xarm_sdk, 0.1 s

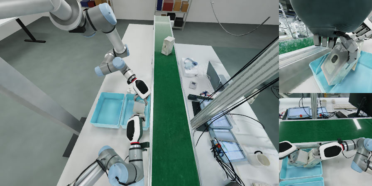R 458 49 -14, 15 60 -79, -15 80 58, 72, tips 35 67 199, 40 156 204, 32 113 125, 3 132 142, -23 143 119. L 432 232 -29, -5 -39 -92, 100 -7 -2, 82, tips -27 68 201, -34 165 208, -19 114 125, -3 124 104, 16 127 84. Camera 516 -231 739, -13 58 -81, 98 22 0
right.set_servo_cartesian([458.2, 49.3, -14.5, 143.7, 12.1, -177.9])
right.set_gripper_position(635)
right.move_thumb(34.8, 67.3, 199.1)
right.move_index(40.0, 156.0, 204.4)
right.move_middle(32.4, 113.4, 124.7)
right.move_ring(2.6, 131.5, 142.4)
right.move_little(-22.5, 143.1, 118.5)
left.set_servo_cartesian([431.8, 232.3, -28.6, -178.6, 23.3, 86.7])
left.set_gripper_position(711)
left.move_thumb(-27.0, 68.1, 201.0)
left.move_index(-33.6, 164.5, 208.4)
left.move_middle(-18.7, 114.4, 124.6)
left.move_ring(-2.7, 123.8, 104.2)
left.move_little(16.4, 127.2, 83.8)

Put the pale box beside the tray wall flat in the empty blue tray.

right.set_servo_cartesian([458.4, 49.2, -14.6, 143.6, 12.0, -177.9])
right.set_gripper_position(519)
right.move_thumb(35.0, 67.0, 199.1)
left.set_servo_cartesian([432.0, 231.3, -19.3, -178.7, 23.3, 86.7])
left.set_gripper_position(589)
left.move_thumb(-27.0, 67.8, 201.0)
